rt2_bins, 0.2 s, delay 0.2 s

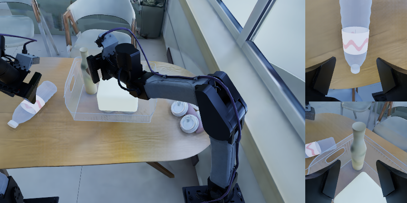R 439 99 204, 71 68 -15, 69 -72 1, 76. L 372 371 102, 30 -15 -94, -40 -92 1, 87. Camera -127 2 679, 63 -16 -76, -10 -99 12

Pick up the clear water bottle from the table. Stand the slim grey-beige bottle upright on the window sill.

0 129 128 128 127 129 128 36 128 128 128 128 128 128 0
